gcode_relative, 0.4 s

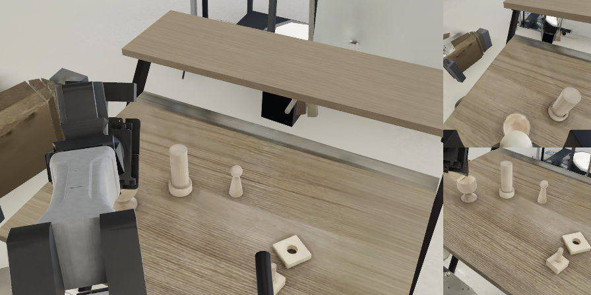R 222 156 100, 71 37 -59, 45 -89 -3, 37. Camera -266 -279 696, 68 35 -65, 46 -89 0

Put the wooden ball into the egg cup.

G91 G1 X3.7 Y2.0 Z-1.4 A-0.3 B0.2 C-0.4 S0.0
